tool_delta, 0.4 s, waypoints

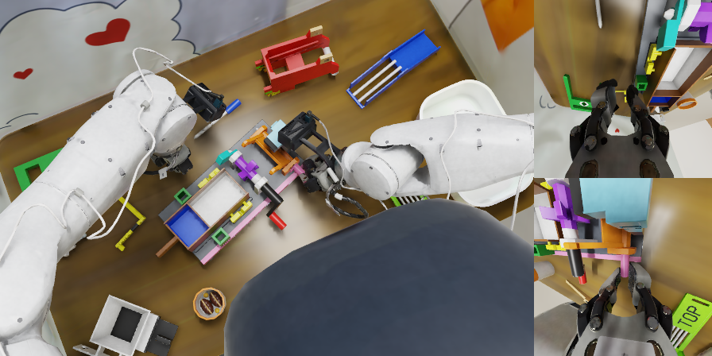R 78 968 218, -46 88 12, 68 26 69, 13. L -172 914 232, -5 100 -4, 72 1 -70, 16. Camera 1030, 0 98 21, 100 0 0

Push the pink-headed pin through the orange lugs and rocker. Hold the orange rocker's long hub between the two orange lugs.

R500500500500500500487 L366432574500498495499
